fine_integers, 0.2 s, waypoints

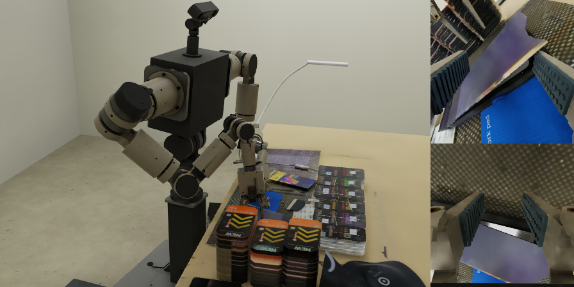R 412 -230 66, 12 5 -99, -93 -35 -13, 37. L 346 -93 55, 23 -92 -31, -77 2 -64, 59. Base. Camera 940 -1607 871, -42 84 -34, 90 44 0
41187,-22985,6589,-24965,17165,-1080,3673,34618,-9287,5463,11805,-19720,15922,5941,0,0,0

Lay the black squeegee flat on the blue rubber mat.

41190,-22978,6591,-24955,17180,-1105,3810,34277,-7331,5229,11805,-19720,15922,5845,-20,-5,0
